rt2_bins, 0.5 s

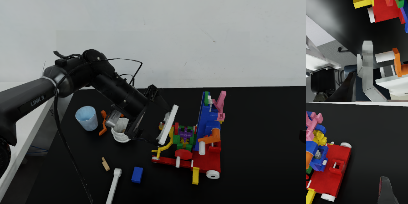R 223 -286 302, 76 3 -65, 4 -100 0, 39. L 307 19 241, -17 -68 -71, 91 -39 15, 92. Camera 20 25 635, 68 3 -73, -1 -100 -4

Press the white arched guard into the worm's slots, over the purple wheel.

0 128 128 128 128 128 128 155 156 92 119 76 142 131 126
